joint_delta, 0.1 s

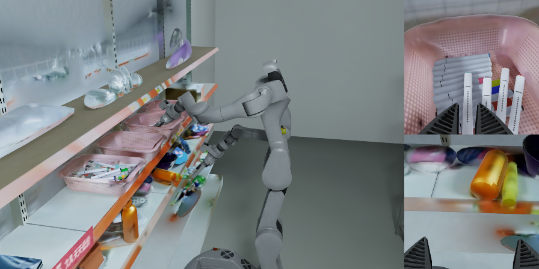R joints -103 0 0 -130 0 -56 0, 284 -226 -230, 65 0 -76, 0 -100 0, 119. L joints 3 -10 72 -60 -92 33 56, 555 -248 47, 71 -25 -66, -34 -94 0, 24. Base. Camera -172 1832 803, 18 -92 -34, -98 -20 0

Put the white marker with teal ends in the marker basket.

L497524476434473524545499 B500500500
